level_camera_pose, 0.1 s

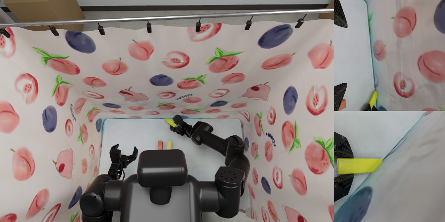R 23 1431 410, -44 79 43, 70 0 71, 30. L -257 1226 233, 12 59 80, 99 -1 -15, 95. Camera 1448, -2 94 34, 100 2 0
R506858352456579543570500571030 L436807308512559580599499485095

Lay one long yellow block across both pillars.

R505852349457579543570500571000
